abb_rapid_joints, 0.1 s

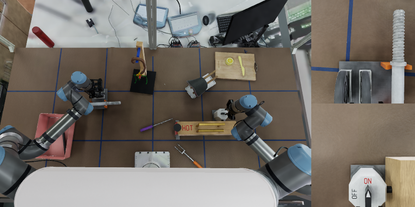R joints 56 -101 121 -81 125 134, 387 -527 184, 0 1 -100, -100 0 0, 30. L joints -56 -109 -96 -97 -126 41, 552 421 139, 1 -1 -100, -100 -7 -1, 39. Camera 146 -32 1460, 23 0 -97, -1 -100 0
T_ROB_R: MoveAbsJ [56.3,-100.6,121.0,-80.9,125.5,134.1], vmax, fine, tool0;
T_ROB_R: g_MoveTo 29.7;
T_ROB_L: MoveAbsJ [-56.3,-108.8,-96.1,-96.7,-125.8,40.7], vmax, fine, tool0;
T_ROB_L: g_MoveTo 38.9;

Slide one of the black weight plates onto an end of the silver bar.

T_ROB_R: g_MoveTo 30.1;
T_ROB_L: MoveAbsJ [-56.4,-109.0,-95.9,-95.9,-125.7,41.2], vmax, fine, tool0;
T_ROB_L: g_MoveTo 38.8;
